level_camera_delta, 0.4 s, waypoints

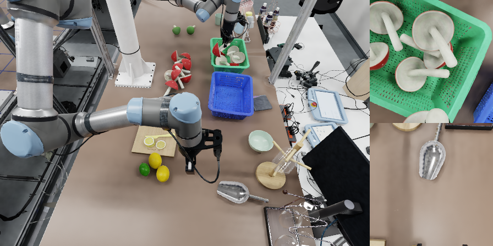R 33 679 294, 9 99 -6, -8 -5 -100, 52. L 269 776 1183, -3 100 0, 38 1 -93, 20. Camera 1011, 1 82 58, 100 -1 0

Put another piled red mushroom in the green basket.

R500500500500500500499 L531561516496540516480
